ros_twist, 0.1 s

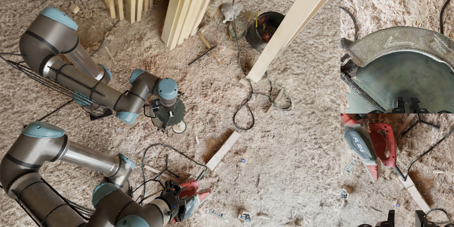R 377 -344 438, 49 -2 -87, 3 100 -1, 30. L 436 44 247, 0 0 -100, 2 100 0, 11. Camera 370 -195 1172, 7 22 -97, 95 -30 0

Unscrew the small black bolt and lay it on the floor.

right_twist: {linear: {x: 0.000, y: 0.000, z: 0.000}, angular: {x: 0.00, y: 0.00, z: 0.00}}
right_gripper: {position: 0.030}
left_twist: {linear: {x: 0.016, y: 0.045, z: 0.017}, angular: {x: -0.02, y: 0.00, z: 0.03}}
left_gripper: {position: 0.000}
